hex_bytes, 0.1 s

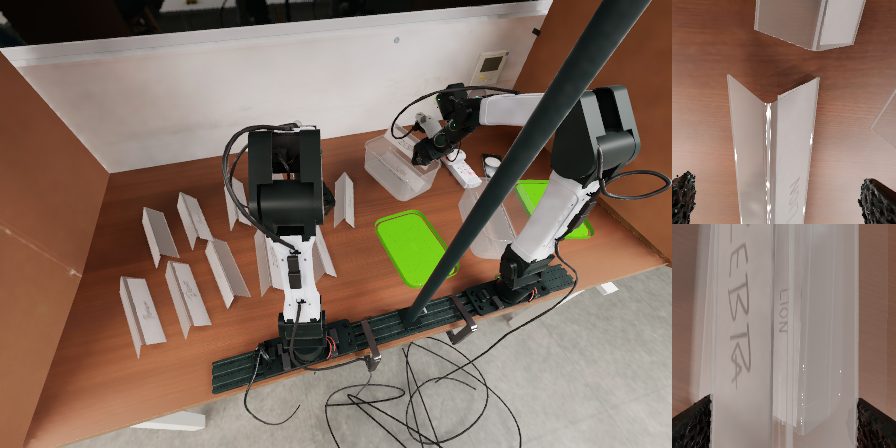R 268 544 683, -26 88 40, 83 -1 55, 61. L -70 589 489, 0 100 -1, 95 0 32, 76. Camera 667, 0 79 61, 100 0 0

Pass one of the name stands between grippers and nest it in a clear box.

8128208097F68088105D77F77F480B80F805815258
